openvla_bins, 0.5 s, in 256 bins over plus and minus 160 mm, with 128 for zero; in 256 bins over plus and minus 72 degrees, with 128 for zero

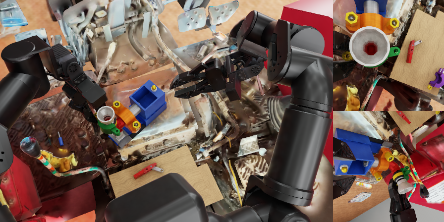R 29 -67 1008, -88 30 38, -47 -70 -54, 28. L -217 18 1007, 17 59 79, -72 62 -31, 16. Camera 1167, 0 -44 -90

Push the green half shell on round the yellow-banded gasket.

128 128 128 128 128 128 69 129 126 129 128 128 128 0
